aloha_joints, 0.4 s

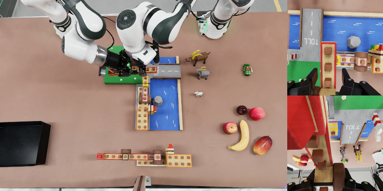R joints 17 8 25 -125 79 146 68, 425 -19 256, -2 79 -61, -100 0 2, 52. L joints -74 31 28 -80 -8 102 -136, 437 26 257, -1 15 -99, 100 2 0, 52. Camera 855 34 1047, -33 -1 -94, 0 100 -2
[-1.287, 0.538, 0.497, -1.395, -0.139, 1.772, -2.381, 0.58, 0.303, 0.139, 0.432, -2.173, 1.384, 2.546, 1.184, 0.58]

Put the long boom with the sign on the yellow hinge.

[-1.288, 0.519, 0.490, -1.447, -0.156, 1.824, -2.366, 0.57, 0.303, 0.139, 0.432, -2.173, 1.384, 2.545, 1.184, 0.13]
